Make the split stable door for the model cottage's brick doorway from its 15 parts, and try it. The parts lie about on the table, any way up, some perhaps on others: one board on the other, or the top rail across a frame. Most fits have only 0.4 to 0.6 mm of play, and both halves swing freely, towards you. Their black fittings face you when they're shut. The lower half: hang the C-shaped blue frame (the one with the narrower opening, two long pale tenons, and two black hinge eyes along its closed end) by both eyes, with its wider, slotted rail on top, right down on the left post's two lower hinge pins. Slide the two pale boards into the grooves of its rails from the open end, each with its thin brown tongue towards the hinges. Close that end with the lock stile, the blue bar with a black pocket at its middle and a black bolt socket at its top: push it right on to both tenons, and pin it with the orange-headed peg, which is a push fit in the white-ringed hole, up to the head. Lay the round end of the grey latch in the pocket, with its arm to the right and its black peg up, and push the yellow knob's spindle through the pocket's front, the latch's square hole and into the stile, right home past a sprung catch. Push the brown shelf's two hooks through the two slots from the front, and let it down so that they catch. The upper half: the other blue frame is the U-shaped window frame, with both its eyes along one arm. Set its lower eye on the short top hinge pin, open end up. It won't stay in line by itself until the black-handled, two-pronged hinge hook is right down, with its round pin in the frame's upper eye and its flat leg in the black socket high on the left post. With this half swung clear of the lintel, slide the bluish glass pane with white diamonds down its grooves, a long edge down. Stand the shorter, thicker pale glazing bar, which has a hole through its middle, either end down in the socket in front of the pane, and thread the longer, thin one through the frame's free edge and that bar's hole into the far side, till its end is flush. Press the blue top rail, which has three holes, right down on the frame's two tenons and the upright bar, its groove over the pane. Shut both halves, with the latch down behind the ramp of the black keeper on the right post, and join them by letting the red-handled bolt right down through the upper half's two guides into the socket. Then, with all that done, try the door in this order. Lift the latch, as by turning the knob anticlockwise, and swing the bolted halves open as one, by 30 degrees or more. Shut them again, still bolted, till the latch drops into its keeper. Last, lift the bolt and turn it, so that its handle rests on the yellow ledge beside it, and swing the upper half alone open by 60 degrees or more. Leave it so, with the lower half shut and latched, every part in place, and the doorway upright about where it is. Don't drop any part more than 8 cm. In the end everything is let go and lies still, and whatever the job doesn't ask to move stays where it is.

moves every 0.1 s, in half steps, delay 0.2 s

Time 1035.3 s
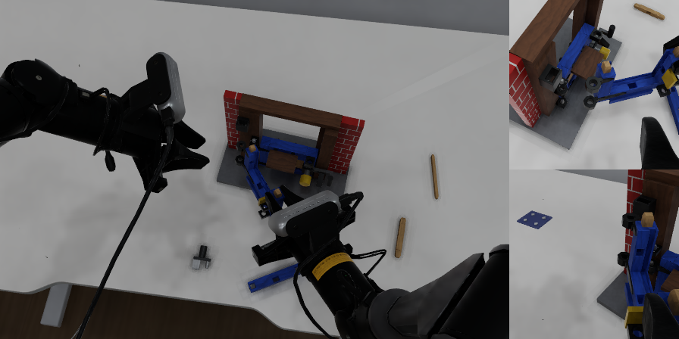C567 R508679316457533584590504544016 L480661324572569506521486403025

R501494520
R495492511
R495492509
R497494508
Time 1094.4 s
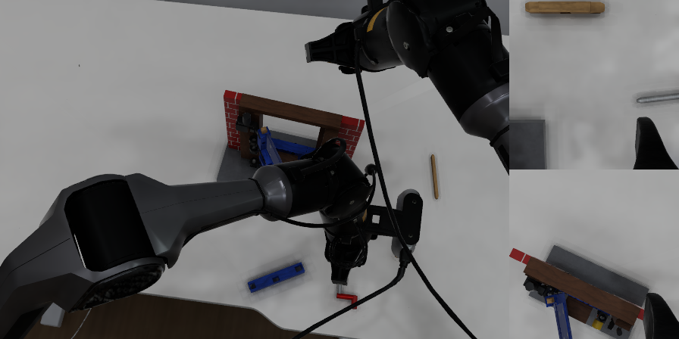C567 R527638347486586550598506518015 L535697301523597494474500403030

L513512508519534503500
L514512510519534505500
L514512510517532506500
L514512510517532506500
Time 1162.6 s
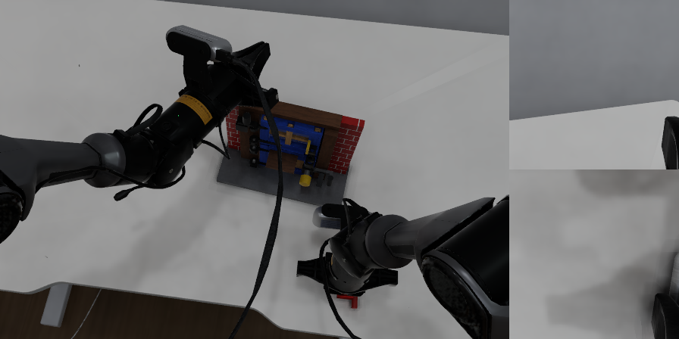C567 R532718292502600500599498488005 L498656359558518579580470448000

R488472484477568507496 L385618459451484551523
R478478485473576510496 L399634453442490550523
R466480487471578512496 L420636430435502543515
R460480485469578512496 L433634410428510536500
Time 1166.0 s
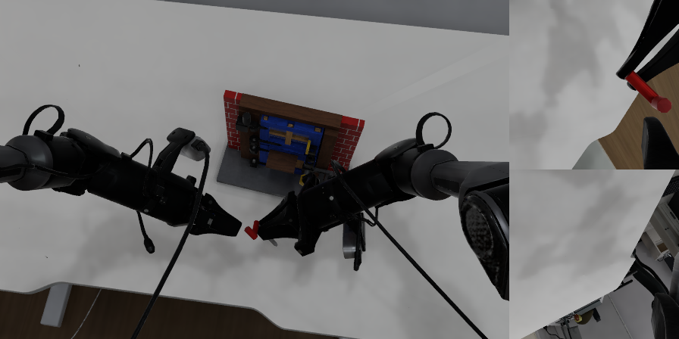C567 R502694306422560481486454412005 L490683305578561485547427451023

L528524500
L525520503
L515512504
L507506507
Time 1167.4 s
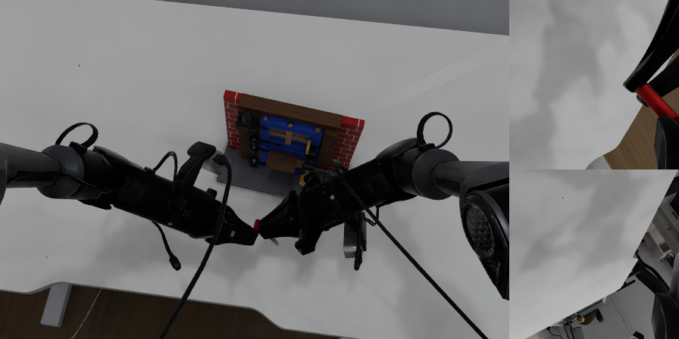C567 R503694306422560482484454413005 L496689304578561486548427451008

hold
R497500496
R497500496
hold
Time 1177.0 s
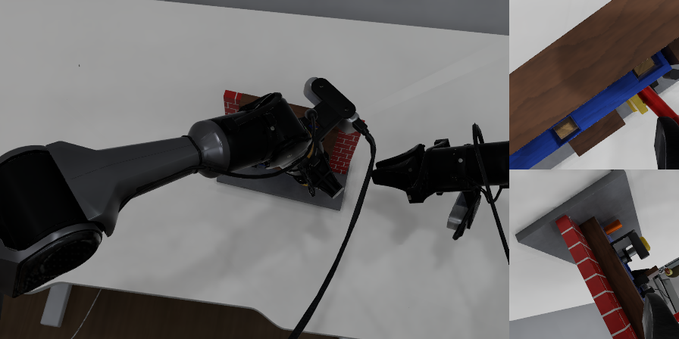C567 R545690326422561516449455427015 L517685330526593525567501426008

L500504498
L500504498
L498504498
L498504498500500500514
L498504498500500500511
L500502498500500500506
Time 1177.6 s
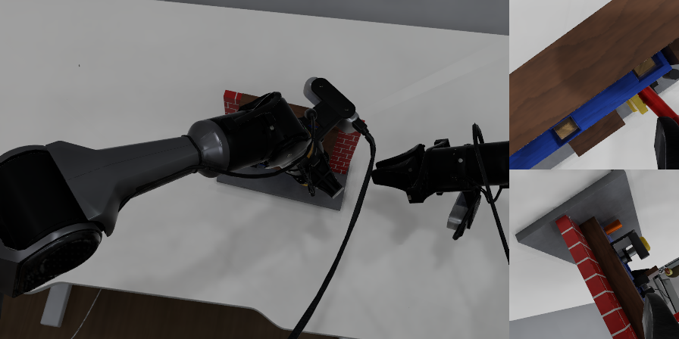C567 R545690326422561516449455427015 L517685330526593524567501426011

L506492503
L509486505
L509486505
L504470501
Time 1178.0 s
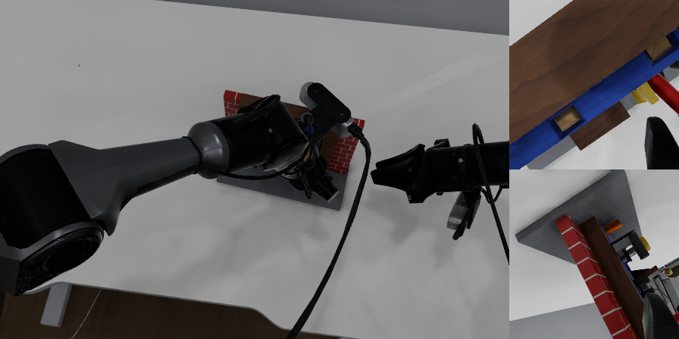C567 R545690326422561516449455427015 L516687330524594523568501426019

L501454496
L497440492
L492438489
L494456489
L499474492
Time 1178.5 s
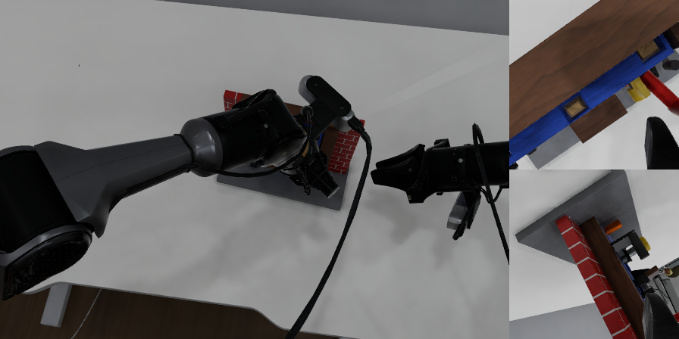C567 R545690326422561516449455427015 L515680329525594524568501427019

L501486494
L501490496
L503490495
L503490495
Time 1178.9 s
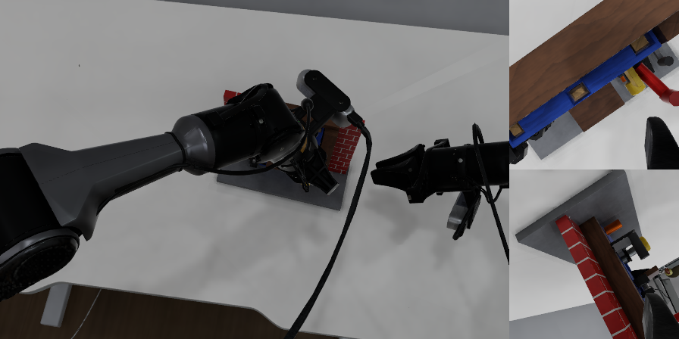C567 R545690326422561516449455427015 L515678329525594524568501427019

L504490497
L502494498
hold
hold
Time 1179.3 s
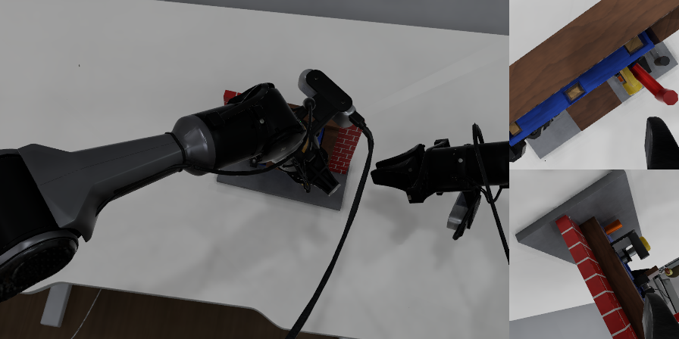C567 R545690326422561516449455427015 L515677328525594524568501426019

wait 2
L524506470497516492500
L548510439494532485500
L574512407495548477500
L585514387496554470500
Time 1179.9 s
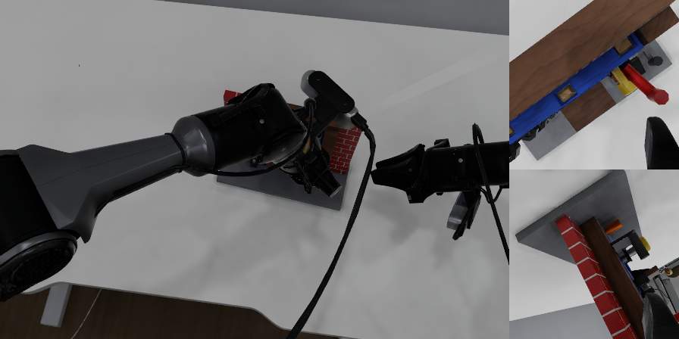C567 R545690326422561516449455427015 L518677325530593521562498422019

L588510381501556464512
L588506379505554461512
L579510384523546460506
L569516387537540459500
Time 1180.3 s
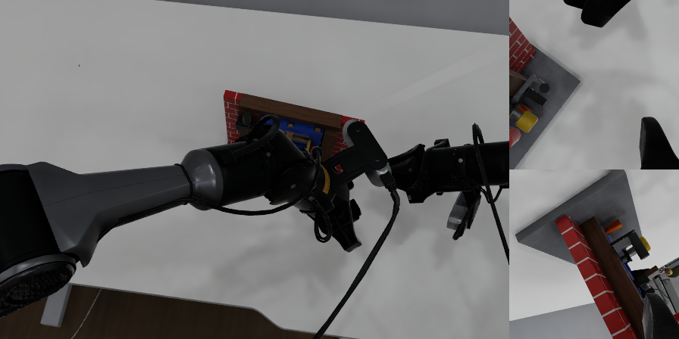C567 R545690326422561516449455427015 L531679307548588508537488408028

L551522446531498461500
L538524509519462465500
L520524560503432465500
L507530578491426465500
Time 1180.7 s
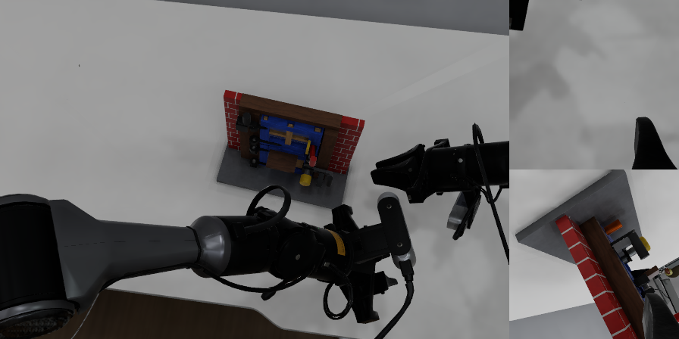C567 R545690326422561516449455427015 L543680290568573509519495402031

L488532585489424465500
L472534589492424471500
L440544593498420486500
L412554595501416496500
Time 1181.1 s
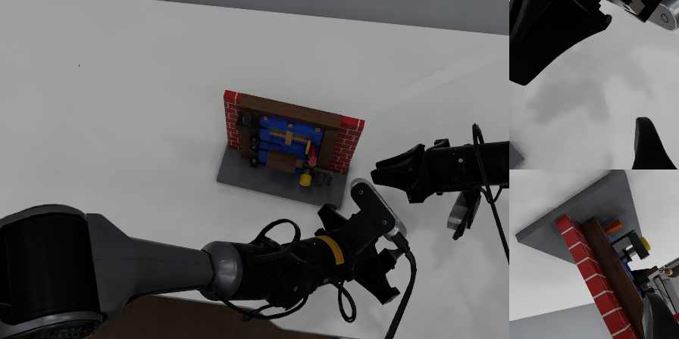C567 R545690326422561516449455427015 L544683302571560536554486417031

L385564585504420512500
L369568573505424522500
L374562552506438525500
L384556538504450528500
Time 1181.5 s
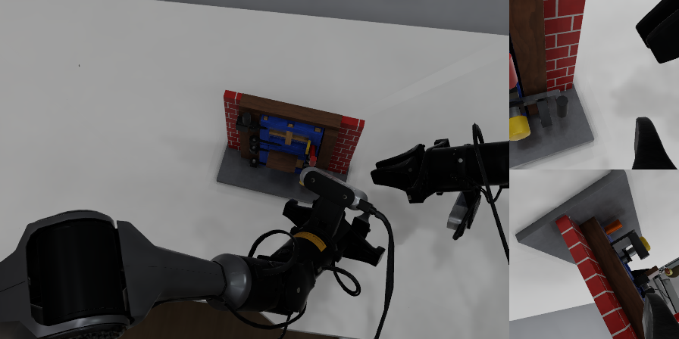C567 R545690326422561516449455427015 L531690315550558564585483449031

L426550535503470520500
L461546538502484514500
L480534531503492510500
L489518522503496506500
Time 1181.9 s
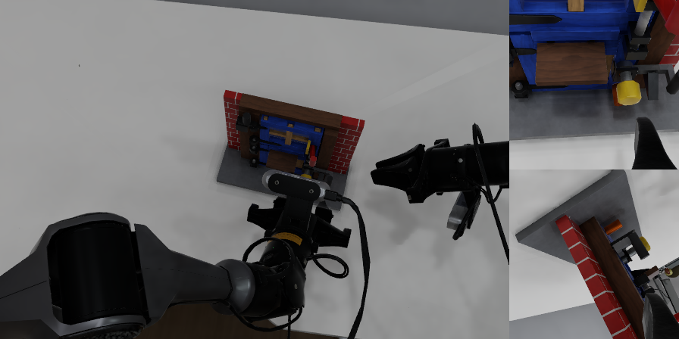C567 R545690326422561516449455427015 L517697321526562574596493472031

L492508513
L493506509
L493506509
L493506509
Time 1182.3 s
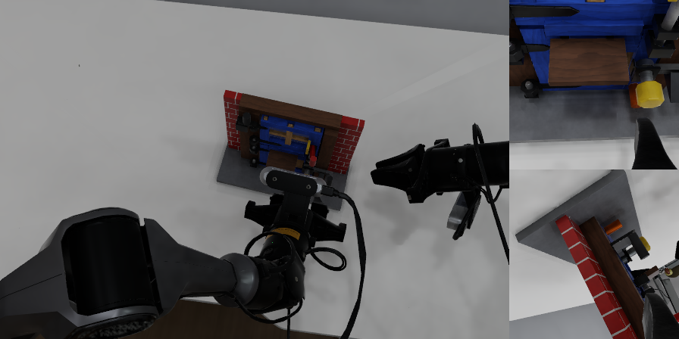C567 R545690326422561516449455427015 L516700323524562574596495474031

L493504507
L495502505
hold
hold
hold
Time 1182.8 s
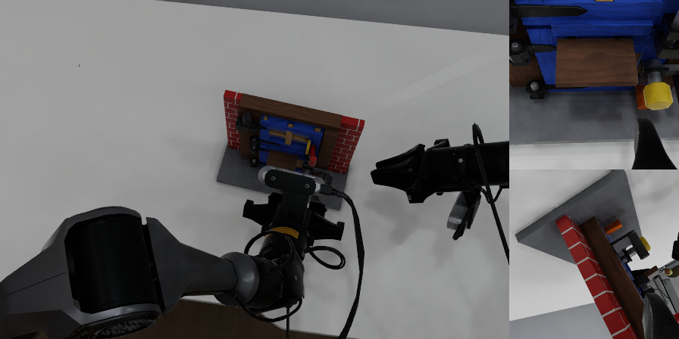C567 R545690326422561516449455427015 L515700324522562575597496475031

hold
L503510510
L505516522500498500500
L510522529
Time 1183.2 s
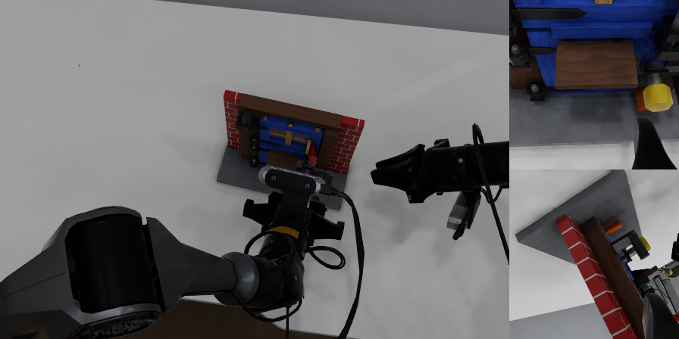C567 R545690326422561516449455427015 L515700325522562575597496474031

L512522531
L512522527
L513522522
L512514511
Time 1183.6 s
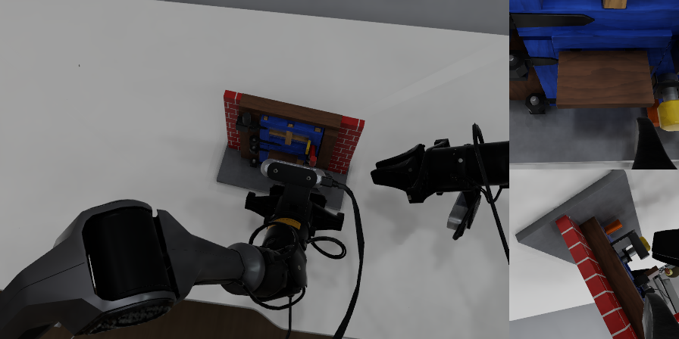C567 R545690326422561516449455427015 L515704330521561576597497476031

L510508503
L508504497497500496477
L508502497497500496477
L506502497497500496489
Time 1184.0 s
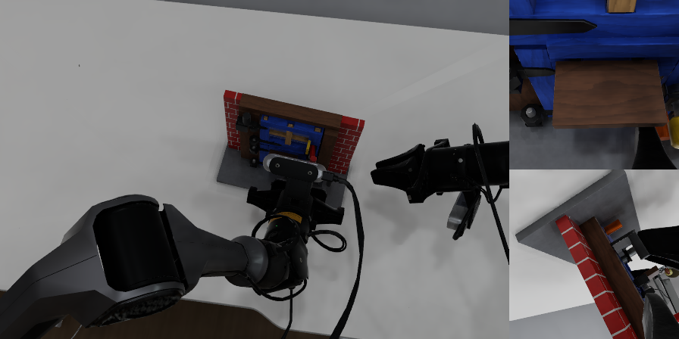C567 R545690326422561516449455427015 L516706332521561576597498475025

L504502497498500498492
L502502498498500498492
L502502498498500498492
hold
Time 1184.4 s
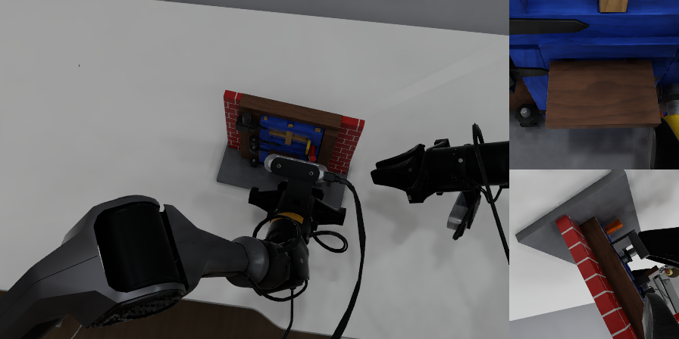C567 R545690326422561516449455427015 L516706332521561576597497475016

hold
hold
hold
hold
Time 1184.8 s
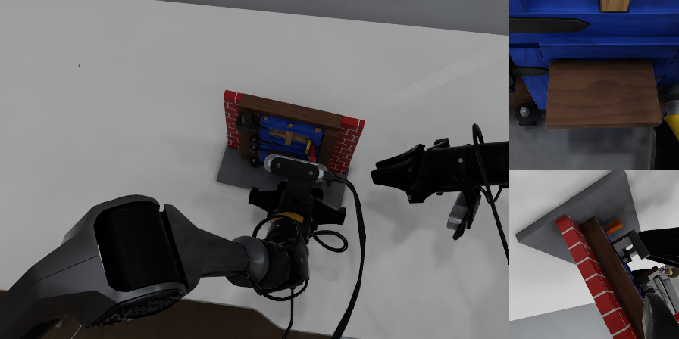C567 R545690326422561516449455427015 L516706332521561576597496476016

L502500500496500484490
L500500500491500467490
L500500500490502455490
L502498498487504451490
L502498498487504451490
L502500498487502451490
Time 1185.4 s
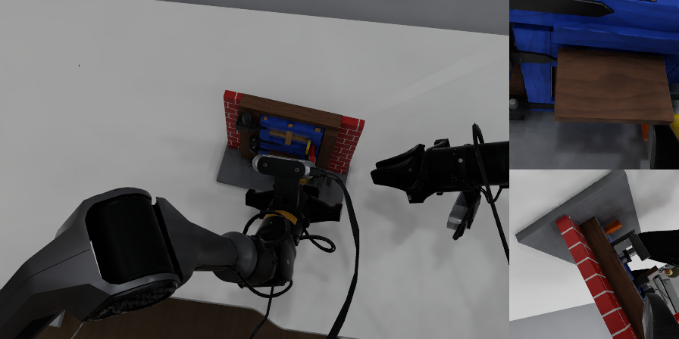C567 R545690326422561516449455427015 L517706332532559574595478477017

L502500498490502457490
L502498498493502465490
L500498500497502478490
L500498500501502490490
